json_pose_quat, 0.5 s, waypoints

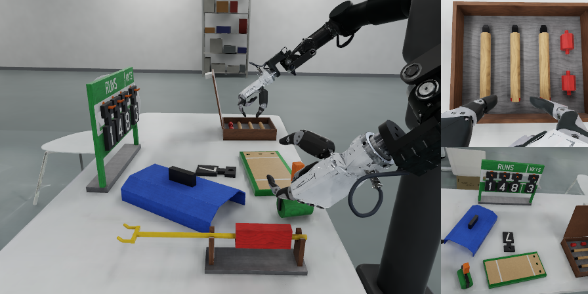R 437 -357 56, -3 41 -91, 99 12 3, 35, tips 0 100 197, -1 165 206, -11 117 143, -31 122 144, -48 130 145. L 383 300 156, 71 -71 1, 29 28 -91, 56, tips 26 91 198, 28 173 208, 31 119 145, 49 121 142, 66 128 140. Camera 427 808 370, 10 -93 -36, -99 -11 1
{"right": {"position": [0.437, -0.357, 0.056], "rotation": [0.147, -0.646, -0.735, -0.147], "gripper": 0.035, "thumb": [0.000, 0.100, 0.197], "index": [-0.001, 0.165, 0.206], "middle": [-0.011, 0.117, 0.143], "ring": [-0.031, 0.122, 0.144], "little": [-0.048, 0.130, 0.145]}, "left": {"position": [0.383, 0.300, 0.156], "rotation": [0.402, -0.129, 0.691, -0.587], "gripper": 0.056, "thumb": [0.026, 0.091, 0.198], "index": [0.028, 0.173, 0.208], "middle": [0.031, 0.119, 0.145], "ring": [0.049, 0.121, 0.142], "little": [0.066, 0.128, 0.140]}}

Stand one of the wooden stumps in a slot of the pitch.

{"right": {"position": [0.438, -0.355, 0.056], "rotation": [0.148, -0.645, -0.735, -0.151], "gripper": 0.032, "thumb": [0.000, 0.099, 0.197], "index": [-0.001, 0.166, 0.206]}, "left": {"position": [0.381, 0.308, 0.147], "rotation": [0.386, -0.299, 0.638, -0.595], "gripper": 0.062, "index": [0.028, 0.172, 0.208]}}
